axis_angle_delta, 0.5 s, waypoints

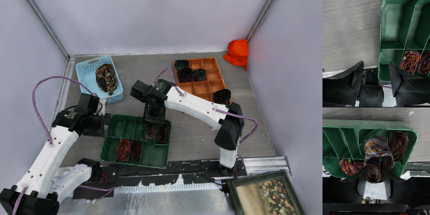R 183 28 153, 9 10 -99, -16 -98 -12, 38. L 164 261 129, 31 -6 -95, -15 -99 1, 54. Camera -104 8 873, 46 -3 -89, -5 -100 1

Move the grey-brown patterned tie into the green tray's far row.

right position: 0.6 0.1 1.1; rotation: 0.98 -0.17 0.11 4.4; gripper: 2.5
left position: 0.0 0.0 0.0; gripper: 5.5
